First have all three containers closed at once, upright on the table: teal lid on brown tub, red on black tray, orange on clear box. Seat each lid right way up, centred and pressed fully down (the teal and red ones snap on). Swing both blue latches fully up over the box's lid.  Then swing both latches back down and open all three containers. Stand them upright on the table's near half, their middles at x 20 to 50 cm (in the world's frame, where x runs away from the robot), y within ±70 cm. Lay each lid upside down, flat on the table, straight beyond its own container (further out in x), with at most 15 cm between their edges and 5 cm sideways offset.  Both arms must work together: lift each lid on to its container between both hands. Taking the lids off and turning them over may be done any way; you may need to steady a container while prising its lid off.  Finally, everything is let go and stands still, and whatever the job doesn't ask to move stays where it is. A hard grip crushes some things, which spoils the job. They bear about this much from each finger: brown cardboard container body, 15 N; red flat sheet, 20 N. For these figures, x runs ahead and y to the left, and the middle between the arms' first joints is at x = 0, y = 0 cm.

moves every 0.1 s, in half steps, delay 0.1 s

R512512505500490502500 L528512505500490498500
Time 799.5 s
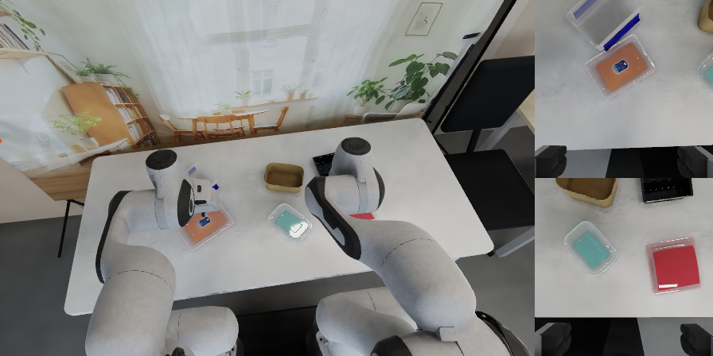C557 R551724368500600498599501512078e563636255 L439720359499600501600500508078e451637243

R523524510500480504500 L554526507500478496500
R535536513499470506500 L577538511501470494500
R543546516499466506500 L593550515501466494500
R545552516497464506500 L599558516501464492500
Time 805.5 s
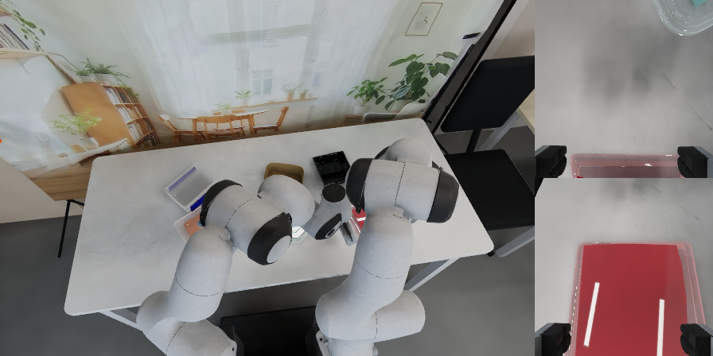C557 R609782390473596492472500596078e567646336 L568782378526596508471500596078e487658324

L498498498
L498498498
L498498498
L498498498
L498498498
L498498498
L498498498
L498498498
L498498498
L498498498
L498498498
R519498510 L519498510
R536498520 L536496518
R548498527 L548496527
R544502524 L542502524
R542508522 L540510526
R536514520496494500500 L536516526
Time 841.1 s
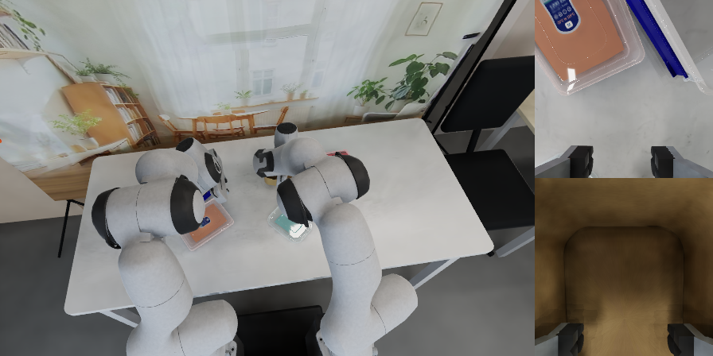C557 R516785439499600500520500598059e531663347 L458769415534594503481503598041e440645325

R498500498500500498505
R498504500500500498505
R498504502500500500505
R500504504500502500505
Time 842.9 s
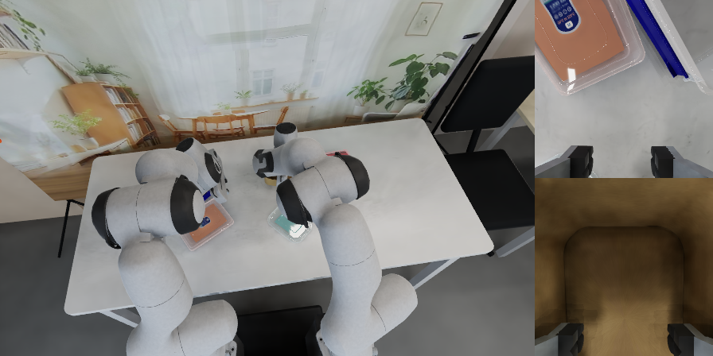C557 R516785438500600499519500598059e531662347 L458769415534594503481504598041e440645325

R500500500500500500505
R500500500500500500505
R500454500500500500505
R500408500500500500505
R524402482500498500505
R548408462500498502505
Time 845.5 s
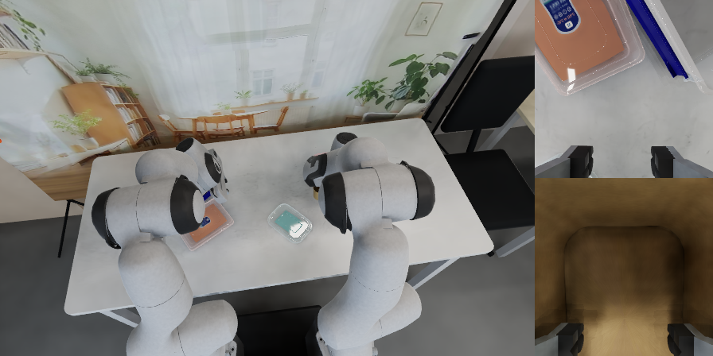C557 R565772412501600497513503599059e553641329 L458769415534594503481503598041e440645325

R554488441508490503505
R556488439506490503505
R558488437506490503505
R567488432506488503505
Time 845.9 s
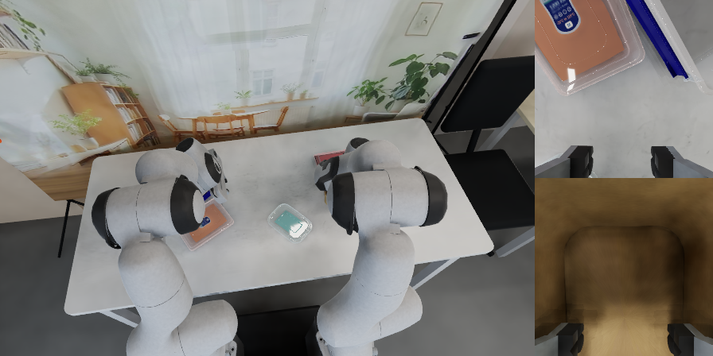C557 R575772406501600497511503599059e556639326 L458769415534594503481503598041e440645325

R552488443508490503505
R554494441508490503505
R554498439508490503505
R556502437506490503505
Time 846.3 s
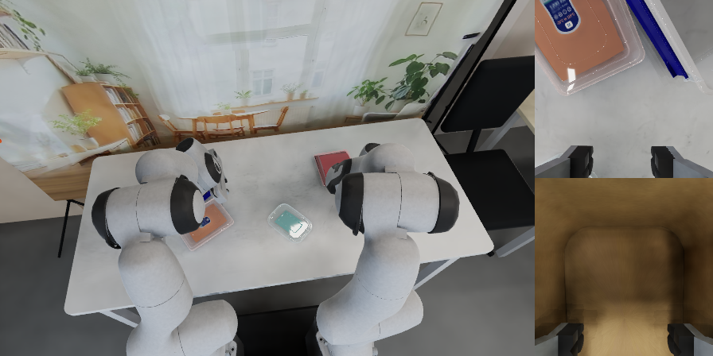C557 R585772399501600497509503600059e560638324 L458769415534594503481503598041e440645325

R539526449506490503505
R518548464506492503505
R498564476506494503505
R490576483506494501505
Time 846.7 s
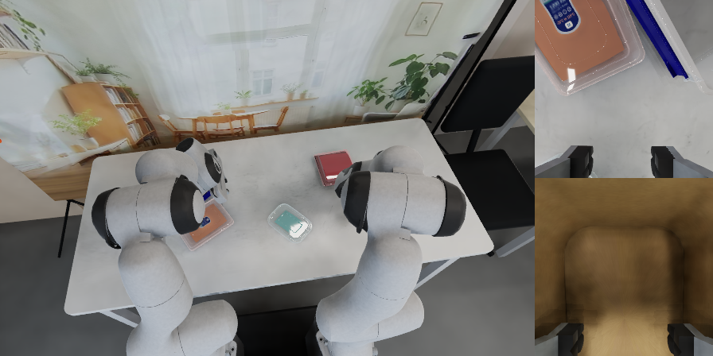C557 R592774394500600497506503600059e562638323 L458769415534594503481503598041e440645325

R491564487504496500505
R497558490504496498505
R501548492504496500505
R502540496506496501505
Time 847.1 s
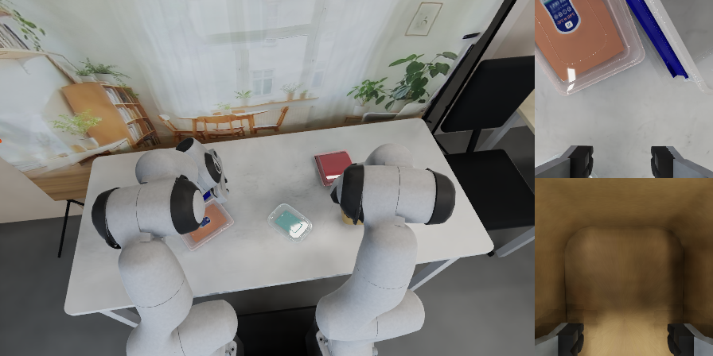C557 R590783393500600497506503600059e562642330 L458769415534594503481503598041e440645325

R502534498506496501505
R502530498506496499505
R502526498506498499505
R500522498504498498505
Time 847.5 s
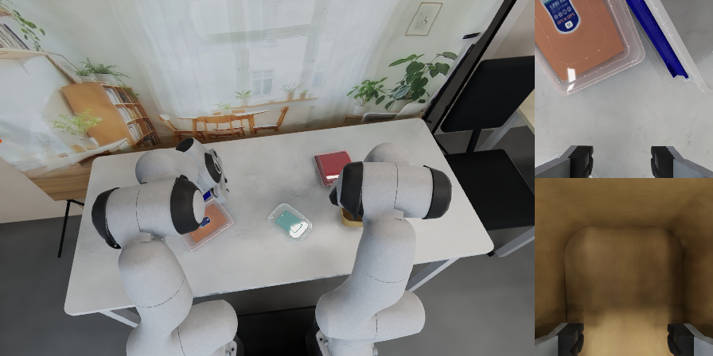C557 R590788393500600497505503600059e563645335 L458769415534594503481503598041e440645325

R500522496504498500505
R502522496504496500505
R502520496506496501505
R504514496506496499505
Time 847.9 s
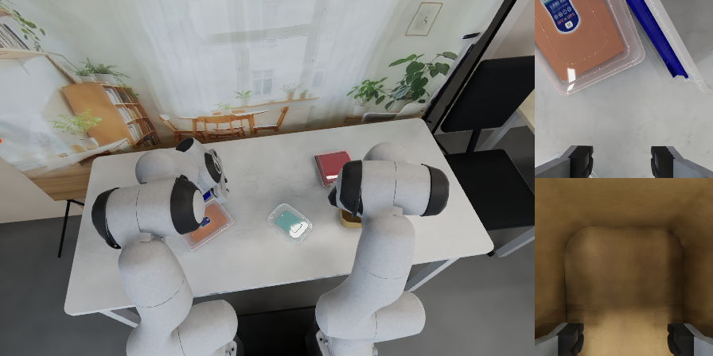C557 R590791393500600497506503600059e563646337 L458769415534594503481503598041e440645325

R502510496506498499505
R502506496506498499505
R500504496506498499505
R500502496504496498505
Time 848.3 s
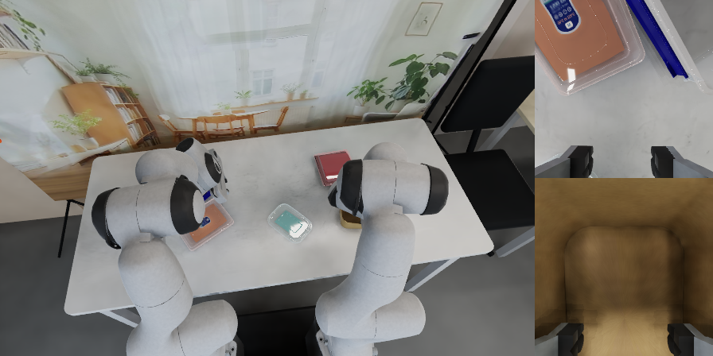C557 R590792393500600497505503600059e564647338 L458769415534594503481503598041e440645325

R502502496504496498505
R501502494504498500505
R499502492502498500505
R499500492502498500505
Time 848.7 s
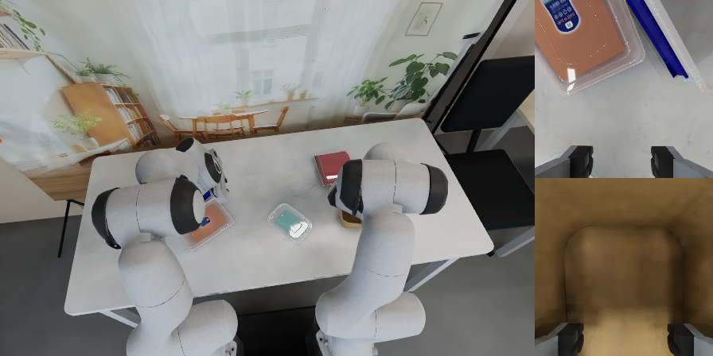C557 R591793393500600499505501600059e564648338 L458769415534594503481503598041e440645325

R499500494500500500505
R498498496500500500505
R500496498500500500505
R500496500500500500505
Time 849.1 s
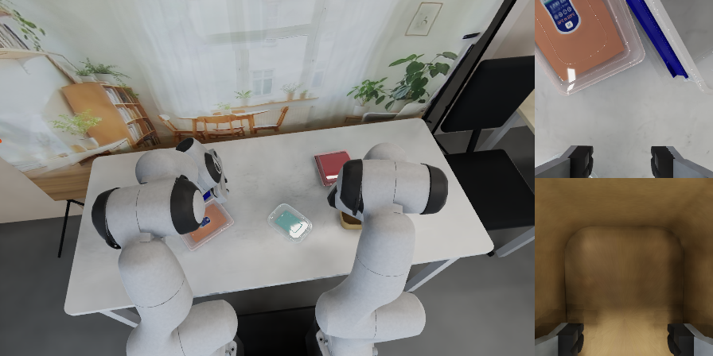C557 R591793392500600500504500600059e564648338 L458769415534594503481503598041e440645325

R500496500500500500505
R500496500500500500505
R500496500500500500505
R500496500500500500505
R500496500500500500505
R500496500500500500505
R500496500500500500505
R500496500500500500505
R500496498500500500505
R500498498500500500505
R500498498500500500505
R500500498500500500505
R500500498500500500505
R500500498500500500505
R500500500500500500505
R500500500500500500505
R500500500500500500505
R500500500500500500490
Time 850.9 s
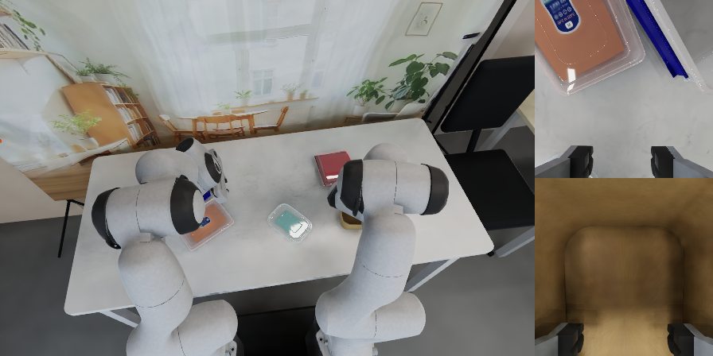C557 R591793392500600500504500600059e564647338 L458769415534594503481503598041e440645325

R500500500500500500490
R500500500500500500492
R500500500500500500508
hold
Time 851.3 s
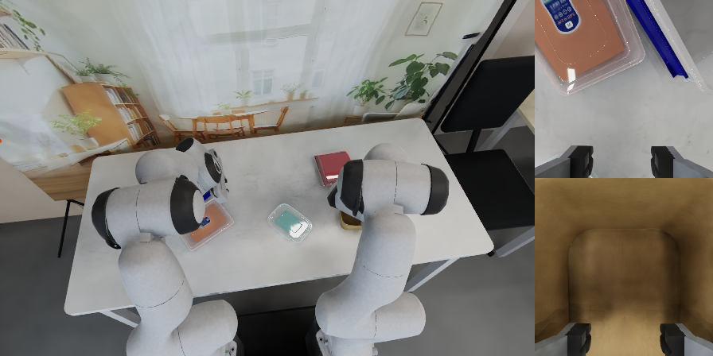C557 R591793392500600500504500600049e564647338 L458769415534594503481503598041e440645325

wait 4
R500482500
R500464500
R500448500
R498436498
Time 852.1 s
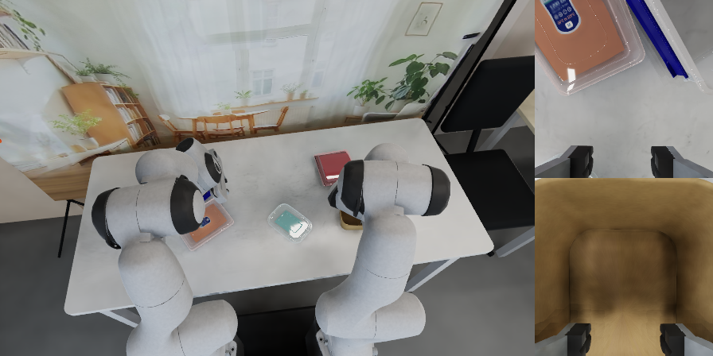C557 R591791393501600501503499600049e564646336 L458769415534594503481503598041e440645325

R498418496
R499404494
R505382492
R511366491
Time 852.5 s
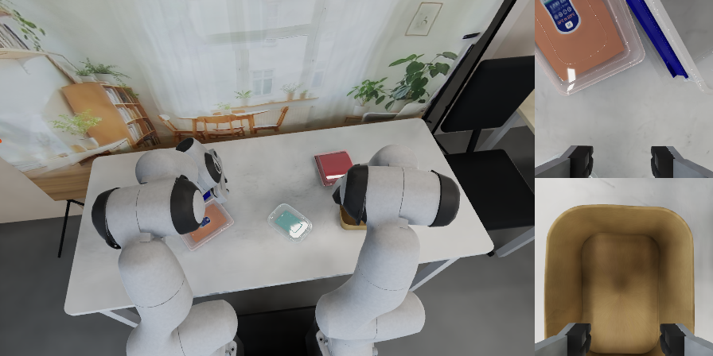C557 R593780393501600501502499600049e563640327 L458769415534594503481503598041e440645325

R505396490498504504500
R497434490498504504500
R491472489
R489496491496504502500
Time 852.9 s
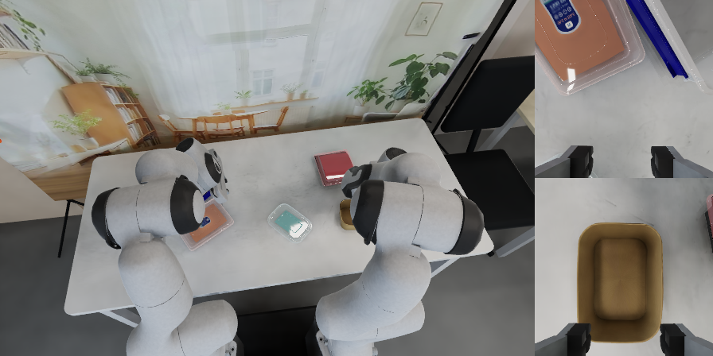C557 R595765393501600502503498600049e565634314 L458769415534594503481503598041e440645325

R489506493494504501500
R492506497
R496502500
hold
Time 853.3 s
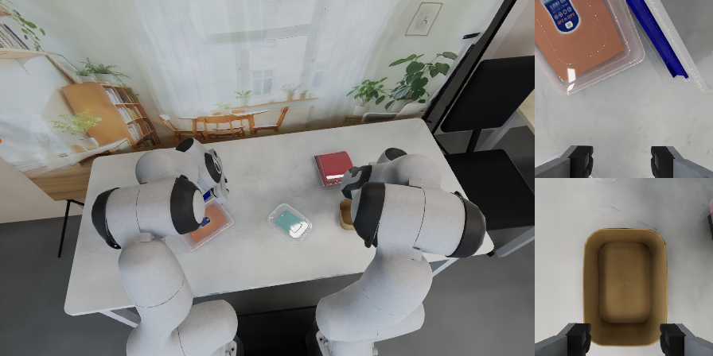C557 R594765392500600501504499600049e565634313 L458769415534594503481503598041e440645325

R502500504
R504500504
R503500506
R503500506
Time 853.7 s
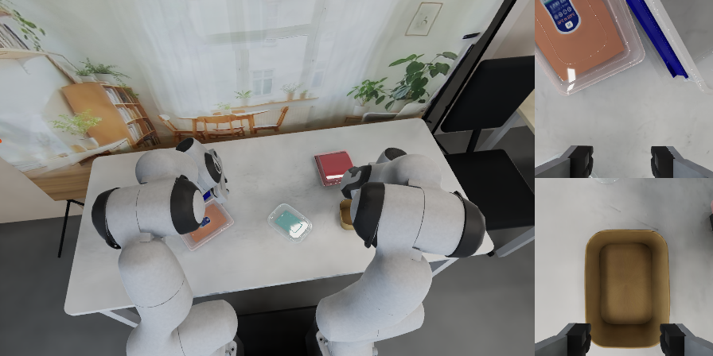C557 R593765392500600500504500600049e564634313 L458769415534594503481503598041e440645325

R502502504
R502502502
R502504502
R502504500
hold
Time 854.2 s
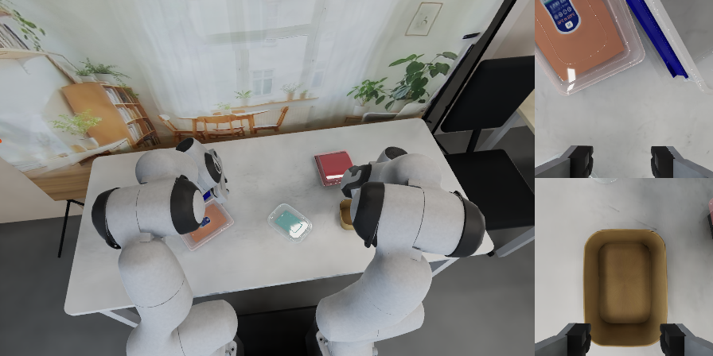C557 R594765392500600500504501600049e564634313 L458769415534594503481503598041e440645325

hold
hold
hold
hold
R473508491504508502488 L520508498500514502491
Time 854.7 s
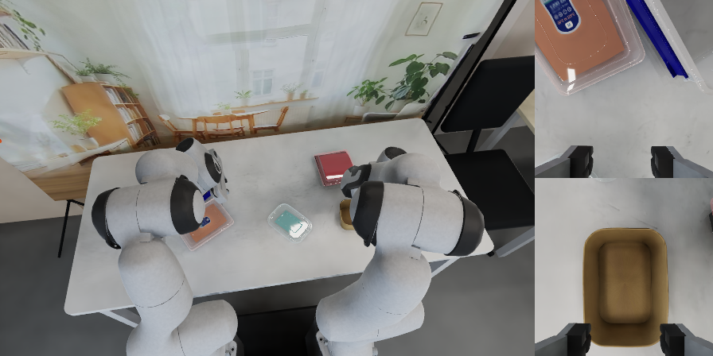C557 R594765392500600499504501600049e564634314 L458769415534594503481503598041e440645325

R446518481506518505488 L541514494502526504491
R438522478507520507500 L545516492501530506500
R420526470509526509495 L555524491501536506496
R415528466511530509488 L557530491503540506491
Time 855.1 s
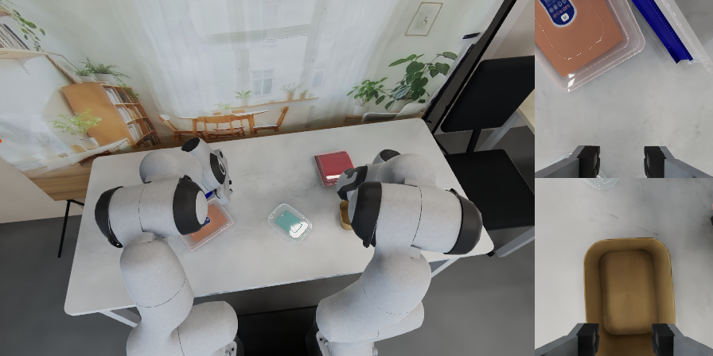C557 R590767391499600499510501600037e564634314 L462770414533594502488502599031e441645325

R427522469511528509500 L547530494503534506500
R423522465511528509489 L551532497502536504492
R419520462513532511483 L555534497504540504487
R431516465511528509494 L548532501504534504500
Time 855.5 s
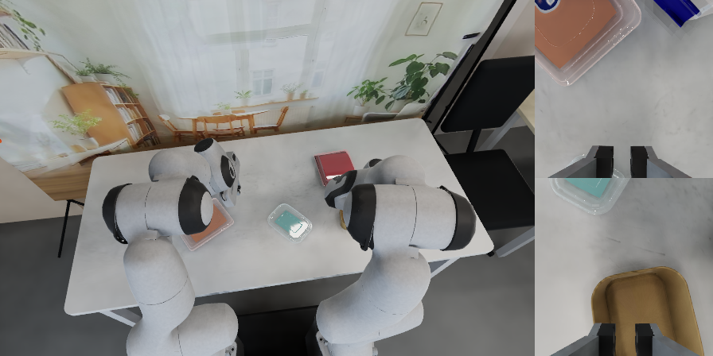C557 R579771388495600502522500598014e561634314 L470772412530595497505501600012e444646326

R427518463511528509508 L554532503502536504507
R423520463511530509500 L558534506502540504500
R435516466509528507500 L549530509502536502500
R433520463508526505500 L555532509502538500500
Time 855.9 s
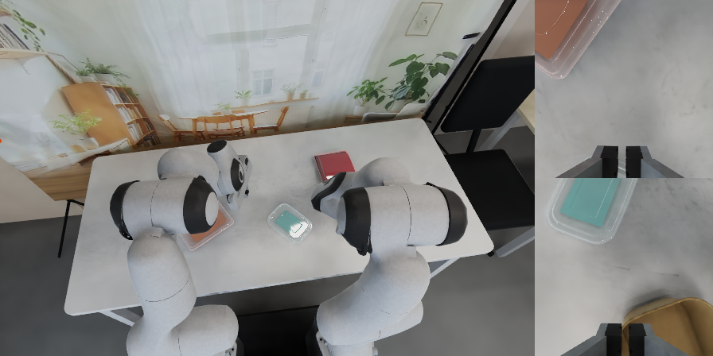C557 R566775383489599507538498592005e558634315 L479775409526596493525500597005e447648328

R435524462508526505500 L558534508500540500500
R447524465508522505500 L549532509500534500500
R445528465508522505500 L553532509498536500500
R451528465506522503500 L551532509498536500500
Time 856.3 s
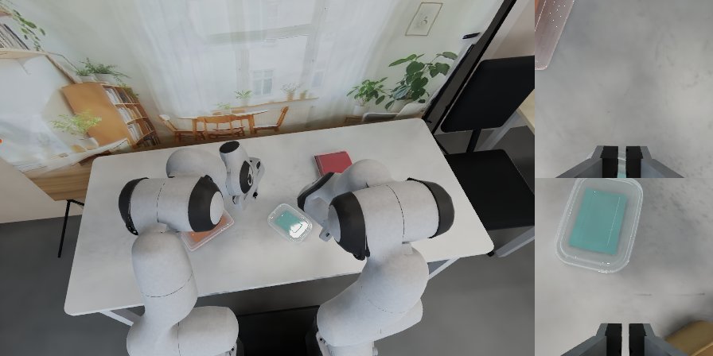C557 R554778379484598511551499586005e554635316 L486778408524597490542499591005e449650331

R455526470506522503500 L549530509498536500500
R474520481504514498500 L535524509496526500500
R479516488504512498500 L531522509496522500500
R485514491502512498500 L525520508496520500500
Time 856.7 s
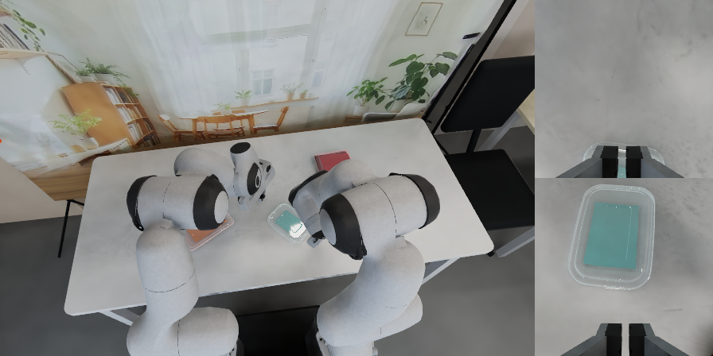C557 R546781375481597514559500581005e550636318 L493781408522597488554499584005e451652333

R485514489504510496500 L523518508496520500500
R487514487502510496500 L523518508496518500500
R491512487503508494500 L521516510494516499500
R493512487503506494500 L519516510494514499500
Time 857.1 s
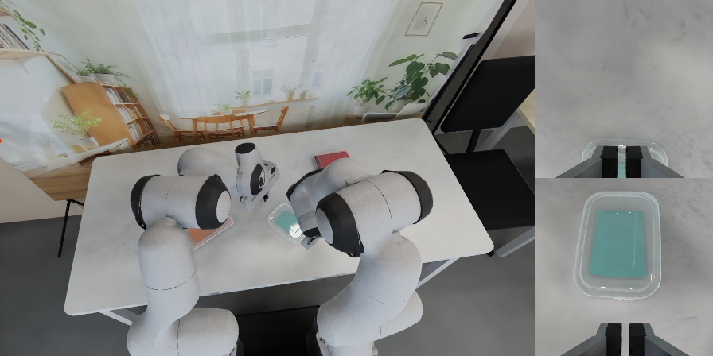C557 R542783374479596516564502577005e548637320 L496782407520597486560498580005e452653334

R495510489503506494500 L519516510496514500500
R497510488503506494500 L517516510496514500500
R497508488501506494500 L517516510496512500500
R503506490501504492500 L513514509496510500500
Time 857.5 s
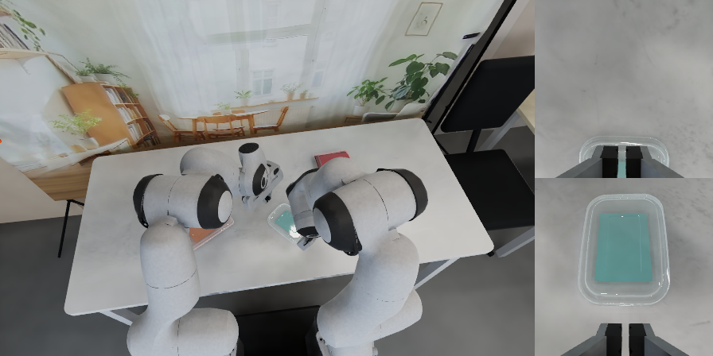C557 R539784373477596517567503574005e547638321 L498783407519597485565499576005e453654335

R507504491501502492500 L509512511496508500500
R511502493501500492500 L505510511496506500500
R513502493501500490500 L503510512494504499500
R513502491501500490500 L503510512494504499500
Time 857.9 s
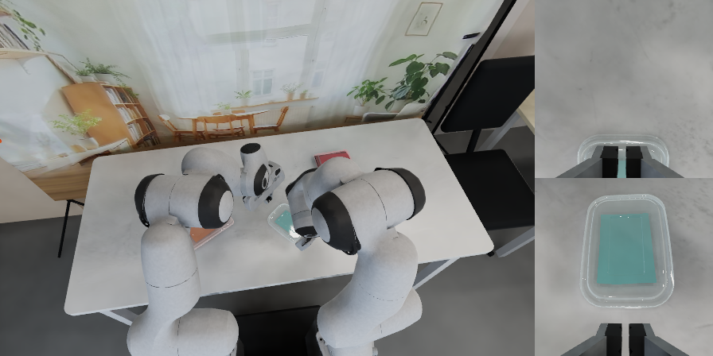C557 R538784373477596517568503574005e547638322 L499783407519597485566499575005e454655335

R513502491501500490500 L503510512496504500500
R509502493501500494500 L503510510
R507502495 L501508508
R504500498 L502504504
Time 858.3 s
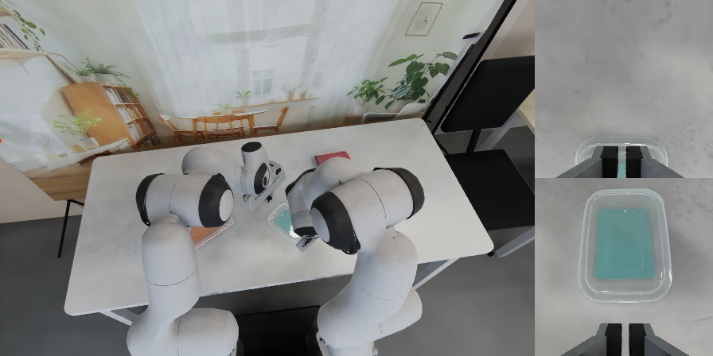C557 R539785372480596517568501574005e546638322 L500784408519597483568500574005e454656337

hold
hold
L498496498
L498496496
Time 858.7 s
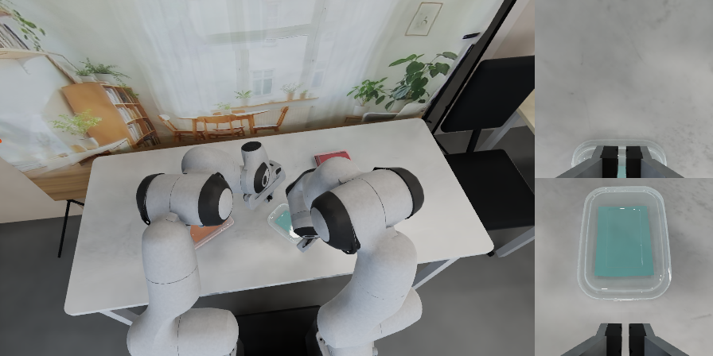C557 R539785371481597517568500574005e546638322 L500785409519597482568500574005e453657338

L498498496
L498498496
L498498496
L498498496
L498498496
L498498496
L498498496
L498498496
L498498496
L498496498
L498496498
L498496500
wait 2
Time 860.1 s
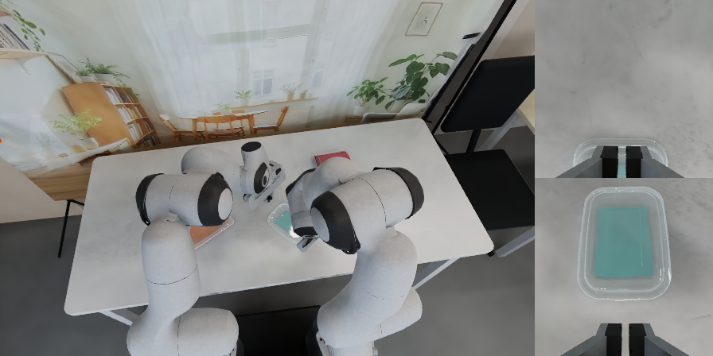C557 R539785372481597517568500574005e546638322 L500785408519597482568500573005e453657337

hold
hold
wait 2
R498522500 L502524496
R496542500500498500500 L505542492
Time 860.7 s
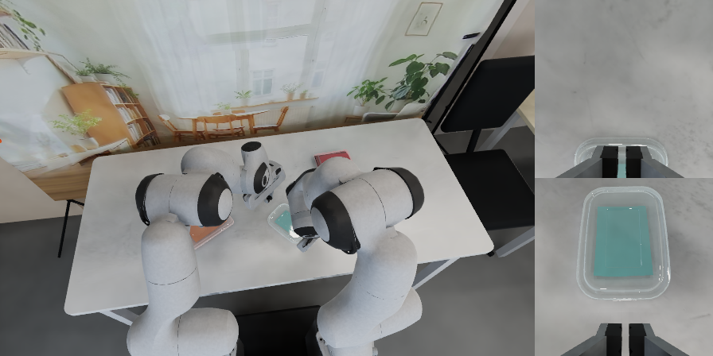C557 R539785372481597518568500573005e546639323 L500784408519597482568500573005e453656337

R496556500 L505556490
R498554502 L507552495500498500500
R499554506 L508554501
R497548506 L509550507
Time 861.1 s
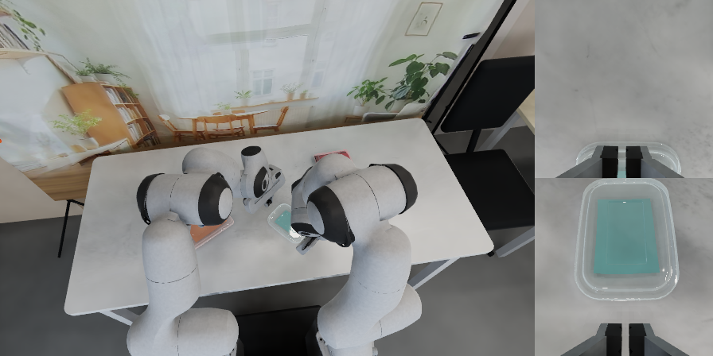C557 R539789371480596518568500573005e545641327 L499789405519596481568501574005e453658338

R497544506 L509546509
R497534506 L509538511
R500530504 L511536513
R500528504 L511534515
